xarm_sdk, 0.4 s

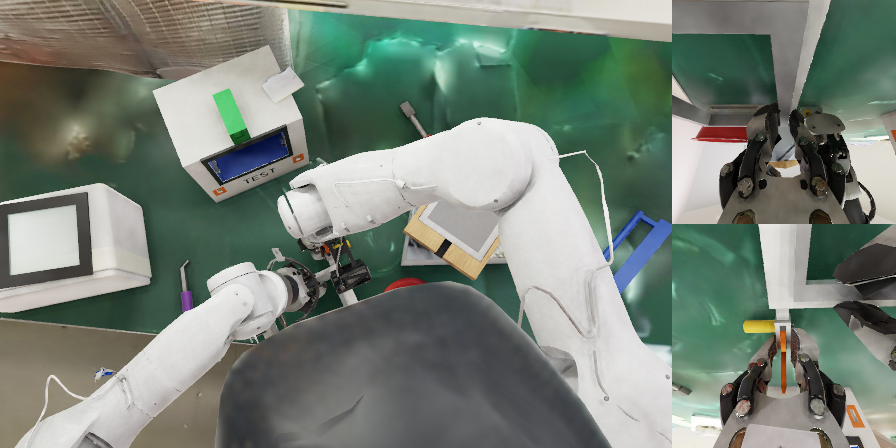R 349 -44 25, -10 -2 -99, -9 100 -1, 19. L 280 6 45, 5 -42 -91, 99 11 0, 12. Camera 179 -8 1038, 19 -7 -98, -34 -94 0
right.set_servo_cartesian([348.6, -44.2, 24.7, -179.6, -5.9, -174.7])
right.set_gripper_position(134)
left.set_servo_cartesian([280.4, 6.1, 44.9, -179.9, 25.0, 96.6])
left.set_gripper_position(87)

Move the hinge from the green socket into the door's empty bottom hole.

right.set_servo_cartesian([335.1, -46.1, 26.1, -179.8, -6.1, -175.3])
right.set_gripper_position(0)
left.set_servo_cartesian([281.0, 6.2, 45.2, -180.0, 25.0, 96.6])
left.set_gripper_position(0)
